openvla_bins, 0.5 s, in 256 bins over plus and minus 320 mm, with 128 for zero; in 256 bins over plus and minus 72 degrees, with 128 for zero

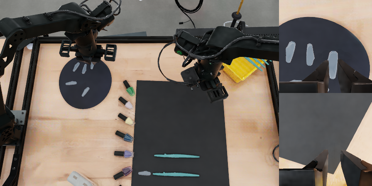R 206 -31 876, 4 38 92, -33 -87 37, 14. L -165 -107 943, 1 39 92, 99 10 -5, 8. Camera 887, -2 -37 -93

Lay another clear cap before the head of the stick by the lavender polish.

172 97 135 130 161 207 41 128 128 128 128 128 128 0
